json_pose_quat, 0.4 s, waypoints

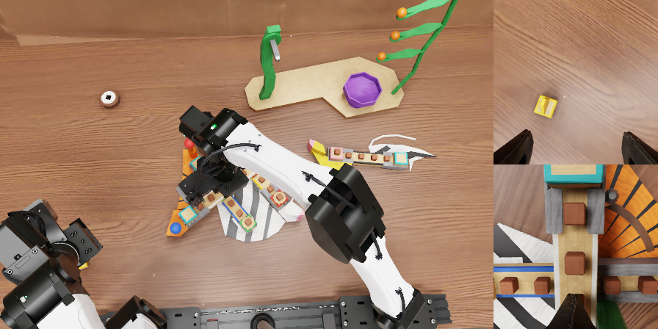R 284 97 78, -15 15 -98, 81 58 -3, 0. L 164 378 185, 41 28 -87, 57 -82 0, 60. Camera 44 46 888, 34 -2 -94, -6 -100 0
{"right": {"position": [0.284, 0.097, 0.078], "rotation": [0.102, -0.457, -0.883, -0.033], "gripper": 0.000}, "left": {"position": [0.164, 0.378, 0.185], "rotation": [0.077, -0.922, -0.290, -0.246], "gripper": 0.060}}

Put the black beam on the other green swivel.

{"right": {"position": [0.286, 0.099, 0.121], "rotation": [0.102, -0.457, -0.883, -0.039]}, "left": {"position": [0.164, 0.378, 0.184]}}
